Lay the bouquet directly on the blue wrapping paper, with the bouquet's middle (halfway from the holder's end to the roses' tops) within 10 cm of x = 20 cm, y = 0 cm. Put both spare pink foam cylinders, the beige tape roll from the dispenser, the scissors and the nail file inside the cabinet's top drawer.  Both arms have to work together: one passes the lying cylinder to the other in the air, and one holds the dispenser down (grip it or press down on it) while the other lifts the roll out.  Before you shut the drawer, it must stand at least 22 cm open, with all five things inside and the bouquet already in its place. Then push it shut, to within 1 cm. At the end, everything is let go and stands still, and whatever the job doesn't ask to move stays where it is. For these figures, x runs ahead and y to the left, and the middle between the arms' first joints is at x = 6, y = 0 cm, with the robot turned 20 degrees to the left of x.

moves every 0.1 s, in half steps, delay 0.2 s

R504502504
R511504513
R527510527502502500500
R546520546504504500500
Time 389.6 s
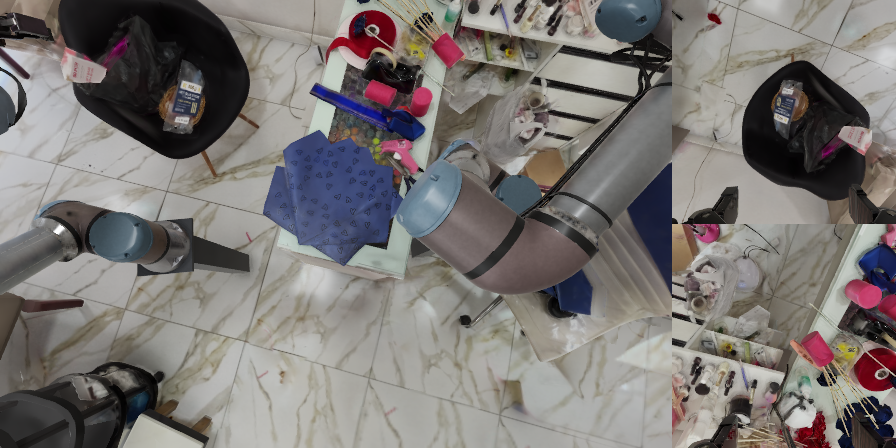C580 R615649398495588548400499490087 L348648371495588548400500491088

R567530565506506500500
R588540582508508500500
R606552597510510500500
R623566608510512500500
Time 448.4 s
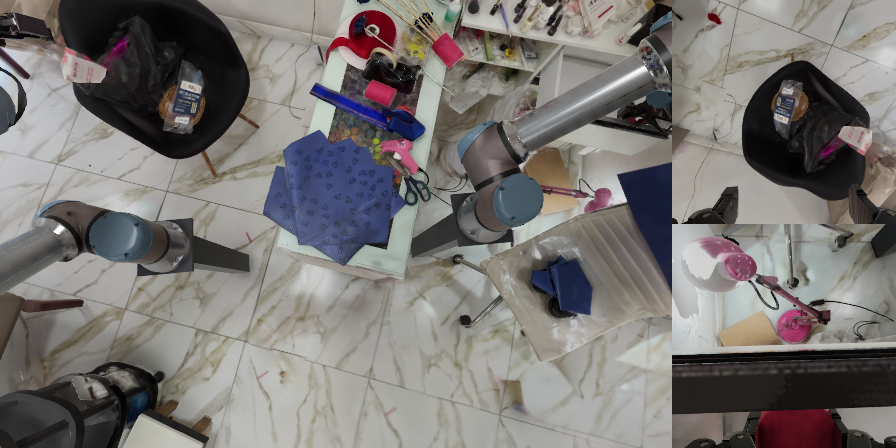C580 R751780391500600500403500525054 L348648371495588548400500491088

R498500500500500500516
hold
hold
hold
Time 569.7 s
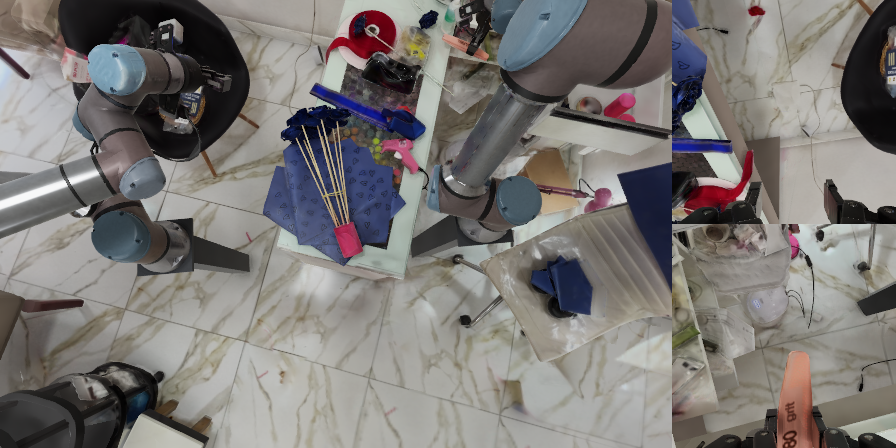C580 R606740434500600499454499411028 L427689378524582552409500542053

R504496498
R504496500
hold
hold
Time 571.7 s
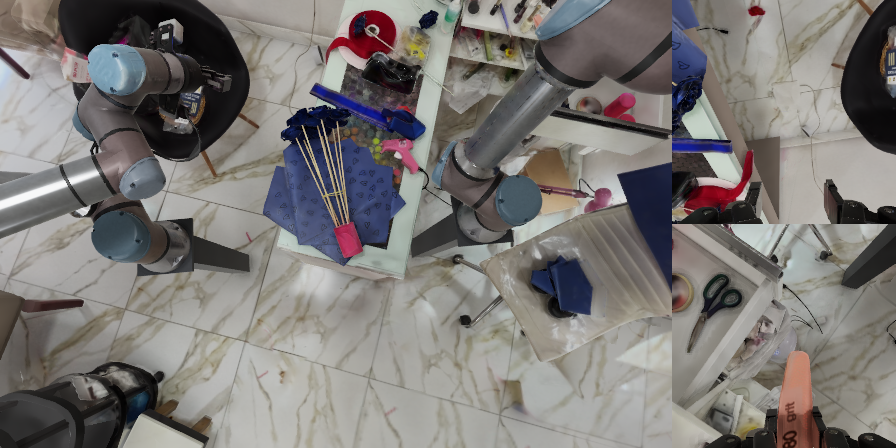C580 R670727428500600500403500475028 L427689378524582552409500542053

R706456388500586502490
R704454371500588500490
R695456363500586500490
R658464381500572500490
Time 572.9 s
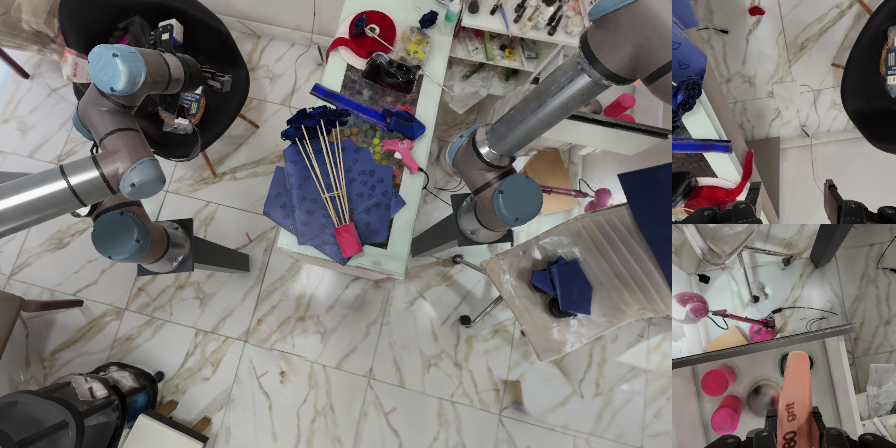C580 R715716401500600500409500542028 L427689378524582552409500542053

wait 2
R508518506
R527566515
R555638529
R576718540
R565694533
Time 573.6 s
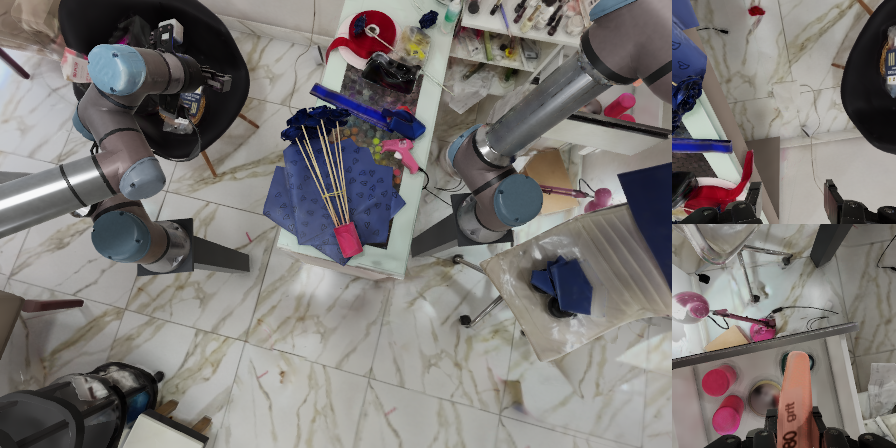C580 R717720402500600500409500542028 L427689378524582552409500542053

R567742531
R557774525
R541726518
R531744511
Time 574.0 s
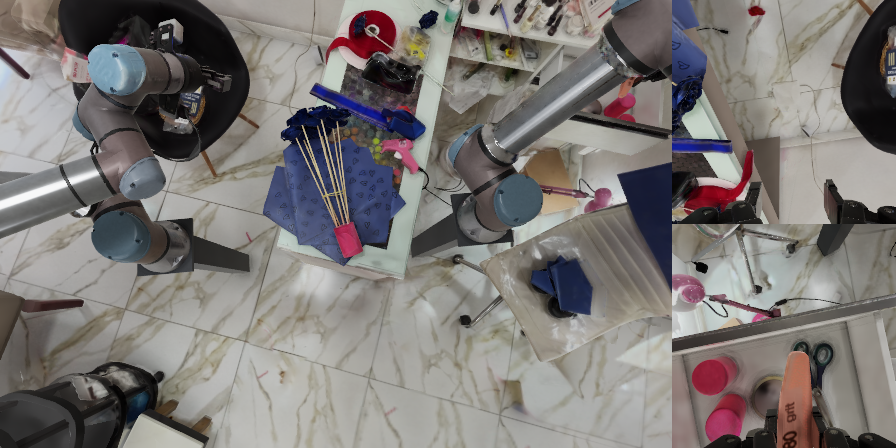C580 R726747407500600500409500542028 L427689378524582552409500542053

R518730503
R510696500
R504642498
R500590498
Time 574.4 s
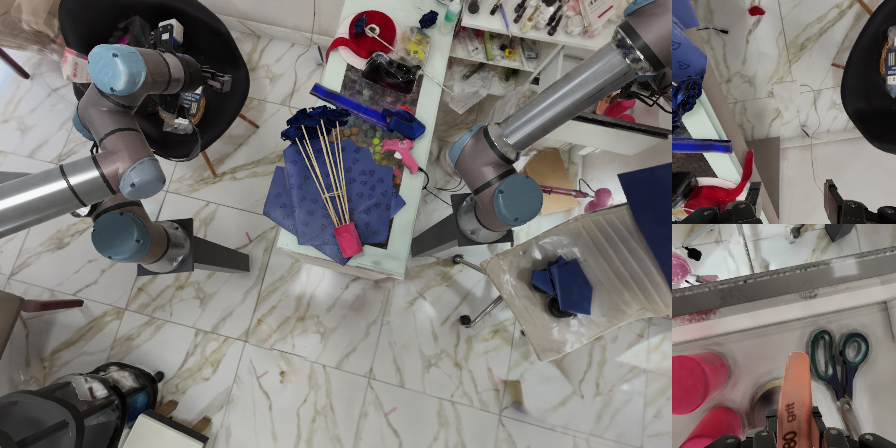C580 R730778408500600500409500542028 L427689378524582552409500542053

R500550498
R498526498
R500512498
hold
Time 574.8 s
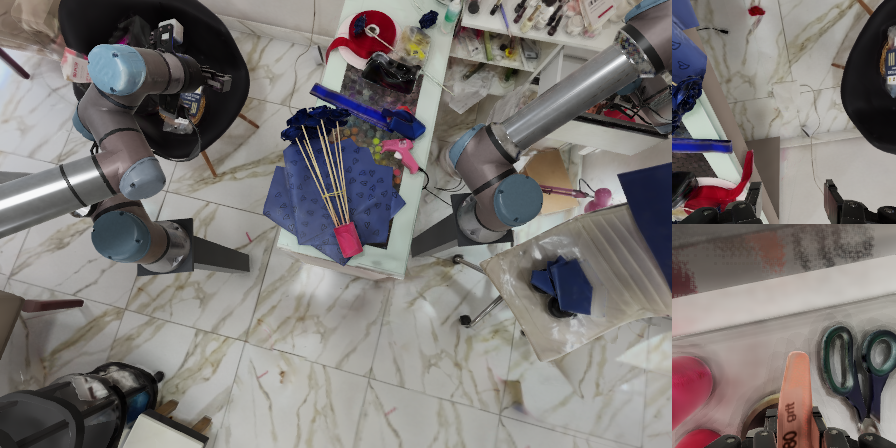C580 R730786408500600500409500542028 L427689378524582552409500542053

R500496500
R500492500
R500492500
R500492500
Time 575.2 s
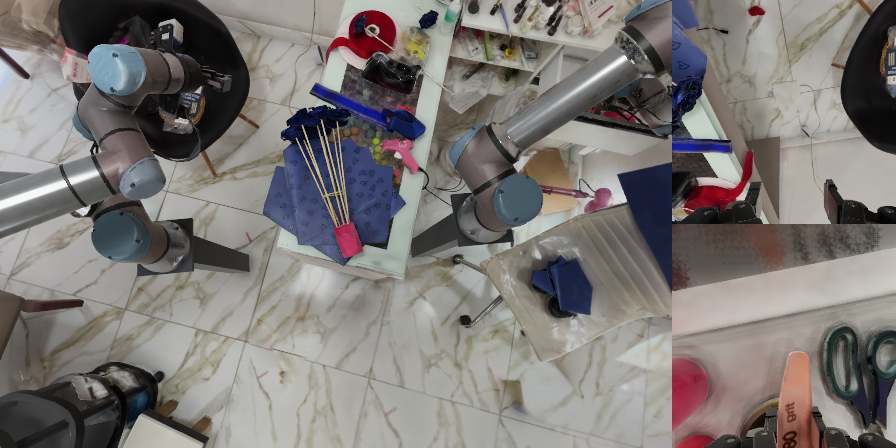C580 R730787408500600500409500542028 L427689378524582552409500542053

R500492500
R500492500
R500496500
hold
hold
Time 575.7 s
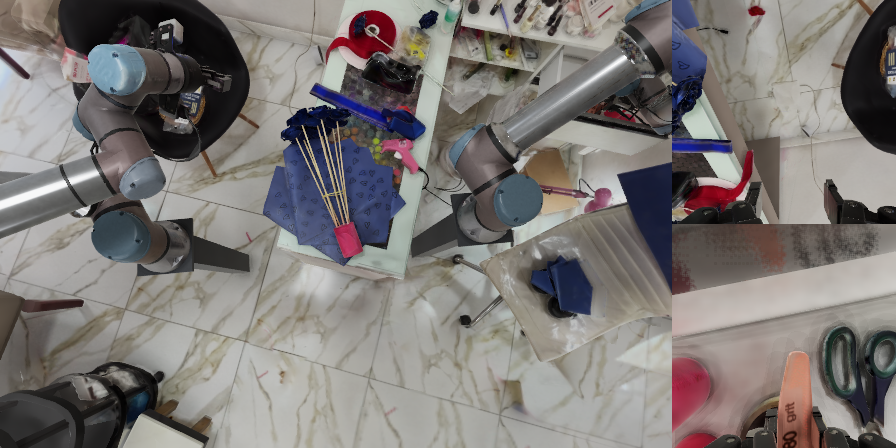C580 R730786408500600500409500542028 L427689378524582552409500542053

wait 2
R500510500
R500518500
R500526500
R500532500
R500526500
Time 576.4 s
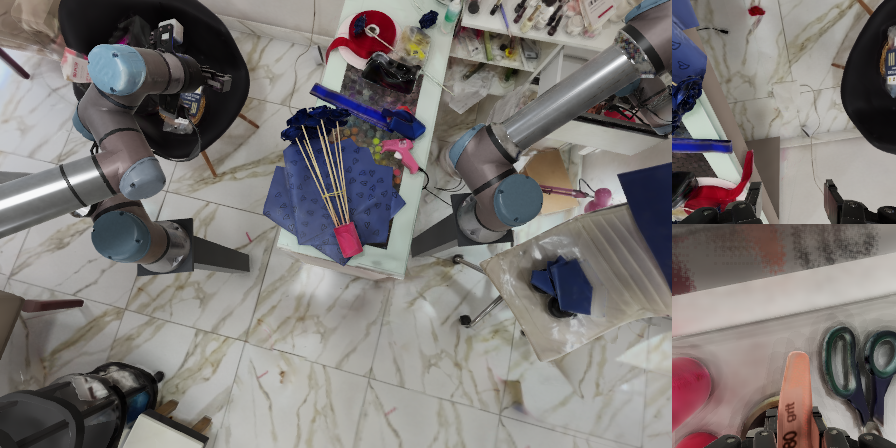C580 R730787408500600500409500542028 L427689378524582552409500542053

R500520502
R502512502
R502508502500500500519
R500504502500500500519
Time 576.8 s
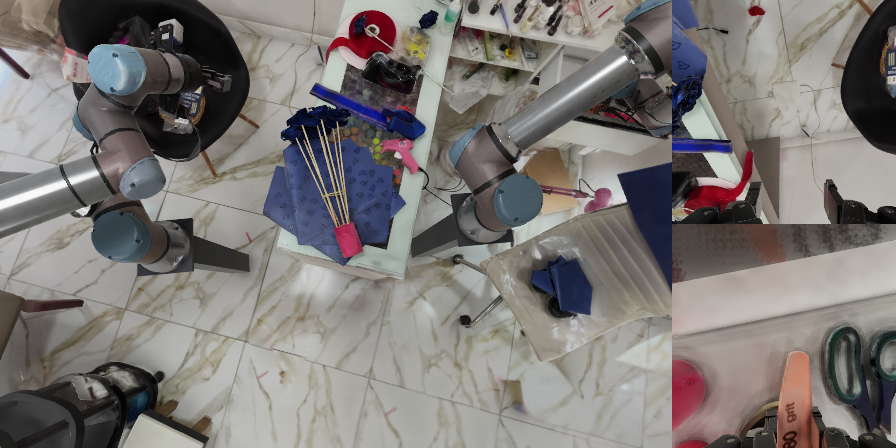C580 R730790408500600500409500542028 L427689378524582552409500542053

R500504500500500500519
R500502500500500500519
R500502500500500500518
hold
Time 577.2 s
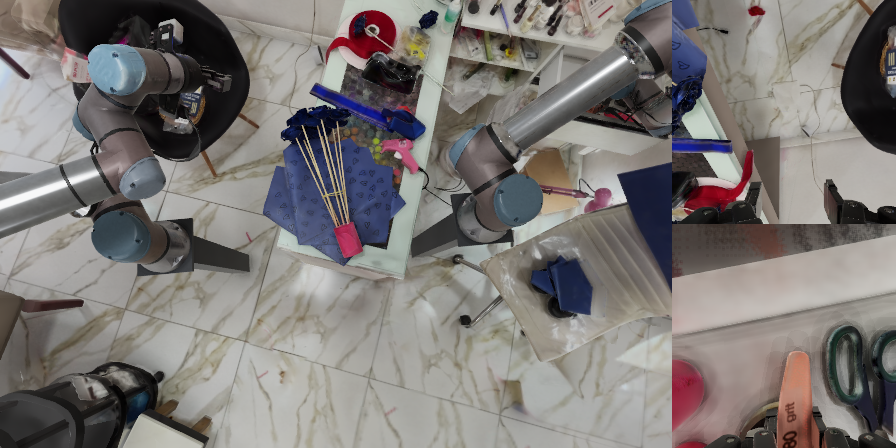C580 R730790408500600500409500542045 L427689378524582552409500542053

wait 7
R500488500
R500474500
R500464500
R500454500
